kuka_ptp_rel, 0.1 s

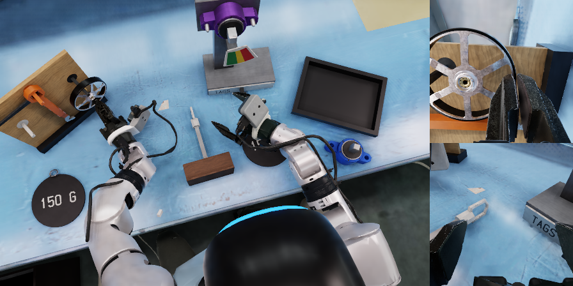R joints -14 -17 8 -5 6 19 31, 343 -48 59, 71 65 -28, 68 -73 3, 82. L joints -54 30 -76 41 -23 38 55, 423 244 61, 92 39 1, 3 -5 -100, 3. Camera 80 40 720, 27 -6 -96, -23 -97 0

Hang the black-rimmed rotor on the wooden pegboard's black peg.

L: PTP_REL {A1 0.09, A2 0.23, A3 -0.01, A4 -0.05, A5 0.16, A6 -0.52, A7 -0.29}
L: GRIP(18.3)
